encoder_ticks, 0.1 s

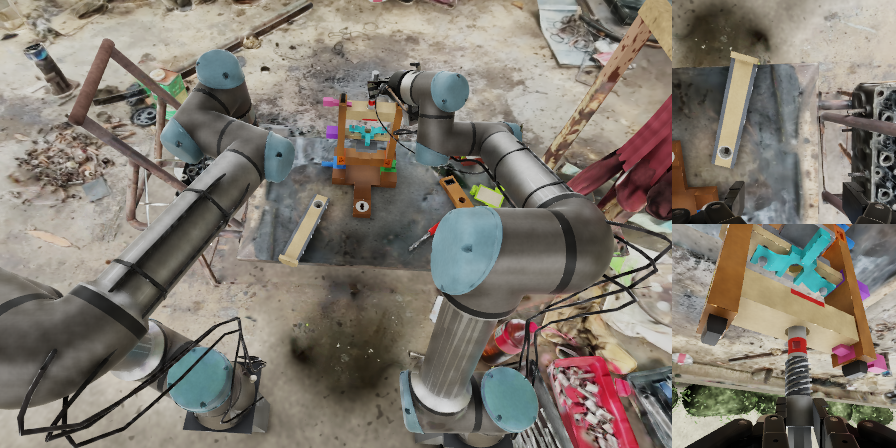R joints 93 -72 94 -168 -66 -15, 738 -26 363, 73 44 -52, -52 86 0, 24. L joints 68 -100 105 -106 -86 -19, 489 270 305, 20 0 -98, 5 100 1, 81. Camera -135 47 1015, 54 1 -84, 6 -100 2
3104,1228,3121,137,1294,1874,24,2816,915,3241,843,1072,1832,81

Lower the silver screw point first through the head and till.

3104,1230,3125,131,1294,1874,0,2816,915,3241,843,1072,1832,81
